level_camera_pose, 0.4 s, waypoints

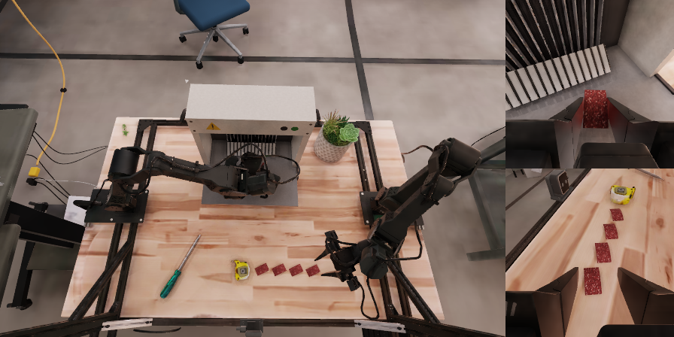R 225 865 50, -72 64 -25, -33 0 94, 42. L 24 806 373, 34 63 70, 90 0 -44, 25. Camera 932, 1 91 41, 100 -1 0
R556716263428564475467500594042 L506702343534563570590500456025

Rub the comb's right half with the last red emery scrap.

L518700350528562573593500464000
